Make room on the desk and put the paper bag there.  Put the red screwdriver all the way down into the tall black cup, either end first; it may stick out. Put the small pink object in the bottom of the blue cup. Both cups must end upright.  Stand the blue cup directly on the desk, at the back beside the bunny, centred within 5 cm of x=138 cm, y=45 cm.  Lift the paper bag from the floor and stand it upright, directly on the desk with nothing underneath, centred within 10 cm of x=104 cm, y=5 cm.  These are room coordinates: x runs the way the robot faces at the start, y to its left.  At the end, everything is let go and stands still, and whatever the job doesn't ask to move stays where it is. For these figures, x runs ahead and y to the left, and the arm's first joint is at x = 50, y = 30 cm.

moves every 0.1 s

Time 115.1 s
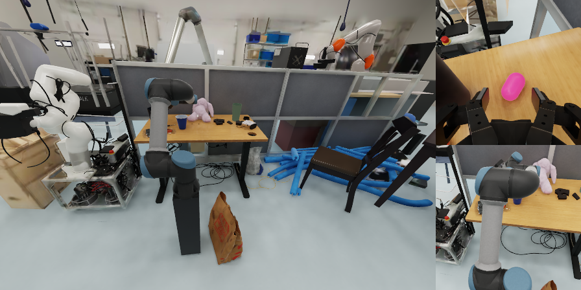C529 R370613590436577508514501599058

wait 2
R498507501
R495515501
R492525502
R488535502
R487536502
R488533501
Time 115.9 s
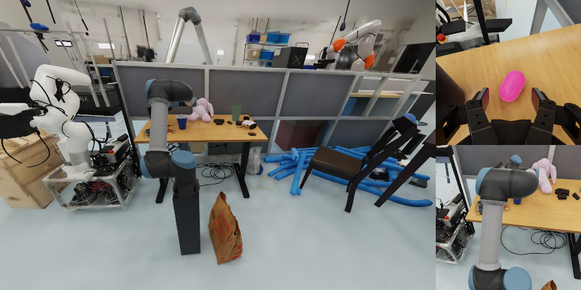C529 R368619590436576509514500599058

R490527500
R492521500
R494515499
R496511499
R497508499
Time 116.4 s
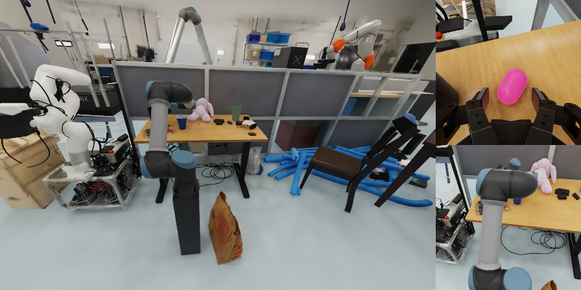C529 R366624591436576509514500599058

R497507499
R497506499
R498505499
R498504499
R498503499
R498503500
R498503500
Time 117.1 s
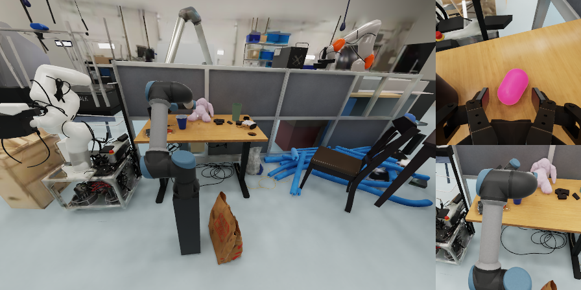C529 R366625590436576509514500599058

R499503500
R499502500
hold
hold
R499501500500499500460
R499501500500499500460
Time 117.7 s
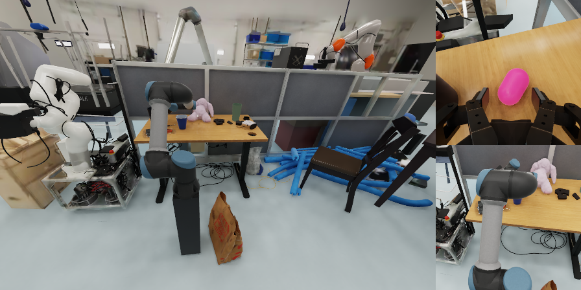C529 R366625590436577508514501599058

R499501500500499500460
hold
R499499501501500500460
R499499501501500500471
R502489500500500500474
